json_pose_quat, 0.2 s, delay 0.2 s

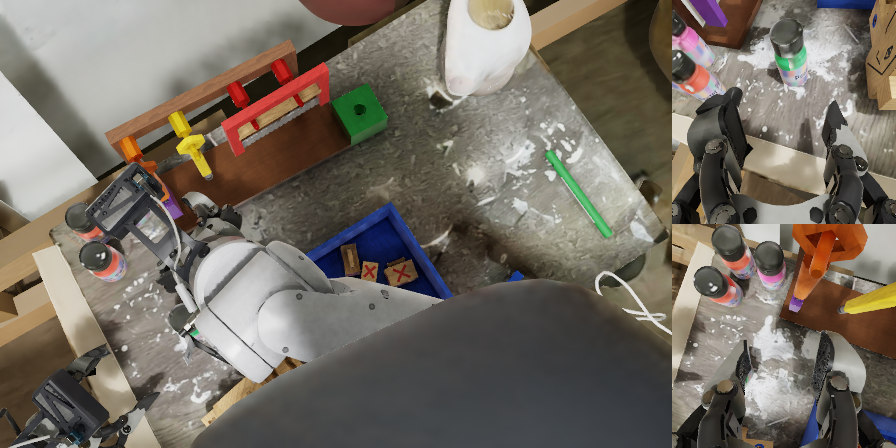R 414 93 138, 58 26 -78, 44 -90 3, 54. L 298 210 80, 45 -78 -44, -89 -42 -17, 62. Camera 181 7 1022, 19 -8 -98, -38 -92 0
{"right": {"position": [0.414, 0.093, 0.138], "rotation": [0.063, -0.917, -0.216, -0.329], "gripper": 0.054}, "left": {"position": [0.298, 0.210, 0.080], "rotation": [0.219, 0.694, -0.491, 0.480], "gripper": 0.062}}

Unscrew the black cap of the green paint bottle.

{"right": {"position": [0.395, 0.102, 0.141], "rotation": [0.039, -0.946, -0.258, -0.194]}, "left": {"rotation": [0.220, 0.693, -0.491, 0.479]}}
